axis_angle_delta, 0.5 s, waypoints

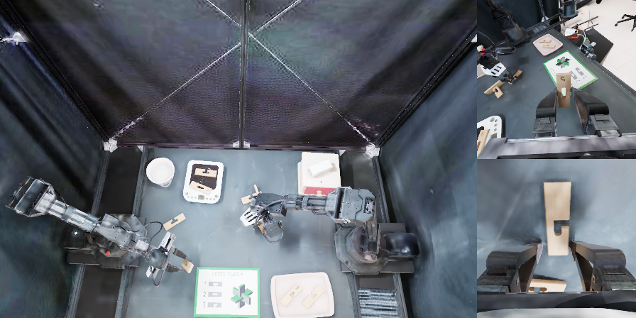R 113 -65 12, 0 0 -100, -56 83 0, 37. L -95 185 137, -30 -82 -48, -90 41 -15, 28. Camera -222 7 1257, 43 0 -90, 2 -100 1

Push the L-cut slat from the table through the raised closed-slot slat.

right position: -0.1 -0.1 0.2; rotation: -0.87 0.47 0.16 0.5; gripper: 0.0
left position: 0.0 0.0 0.0; rotation: -0.53 0.16 0.83 0.6; gripper: 0.0
